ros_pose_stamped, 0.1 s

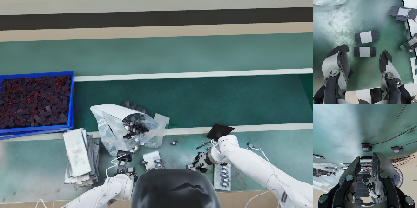R 389 -166 37, -6 46 -88, -99 -14 0, 19. L 340 148 38, 43 -4 -90, -9 -100 0, 48. Camera 76 20 1224, 48 1 -88, 3 -100 1
right_pose: {position: {x: 0.3889, y: -0.1656, z: 0.0369}, orientation: {x: -0.732, y: 0.637, z: 0.181, w: 0.158}}
right_gripper: {position: 0.0195}
left_pose: {position: {x: 0.3399, y: 0.1482, z: 0.0376}, orientation: {x: 0.974, y: -0.046, z: 0.222, w: 0.012}}
left_gripper: {position: 0.0483}

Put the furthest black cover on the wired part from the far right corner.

right_pose: {position: {x: 0.3889, y: -0.1652, z: 0.0345}, orientation: {x: -0.732, y: 0.637, z: 0.181, w: 0.158}}
right_gripper: {position: 0.0000}
left_pose: {position: {x: 0.3404, y: 0.1485, z: 0.0337}, orientation: {x: 0.974, y: -0.044, z: 0.223, w: 0.012}}
left_gripper: {position: 0.0488}
